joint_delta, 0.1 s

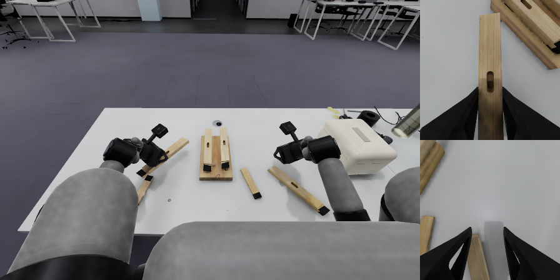R joints 14 25 3 -135 -19 73 -47, 502 -232 76, 53 22 -82, 40 -92 0, 50. L joints 16 40 10 -135 -9 59 -59, 482 246 80, 43 -38 -82, -65 -76 1, 34. Torso joints 640. Base. Camera 63 61 613, 69 0 -72, 0 -100 0

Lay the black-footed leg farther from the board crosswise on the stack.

R533527533477514475473501 L478503475515495489500486 B500500499
